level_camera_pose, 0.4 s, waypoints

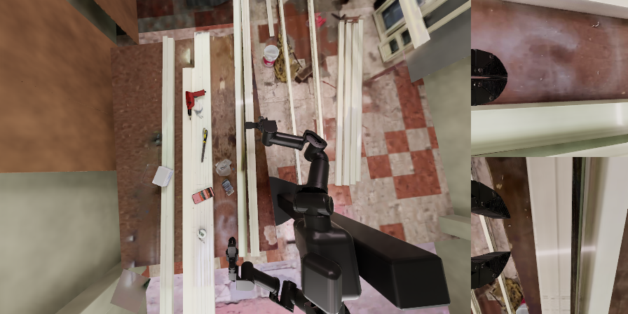R 188 1151 363, 0 93 37, -2 -37 93, 48. L -25 1174 -515, -2 94 34, 100 1 2, 0. Camera 1231, 0 100 8, 100 0 0
R547788341500593537498463593048 L494793121498594534600501502000

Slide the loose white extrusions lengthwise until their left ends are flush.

R546792340499593537498463593000 L495800121499594534600501502000
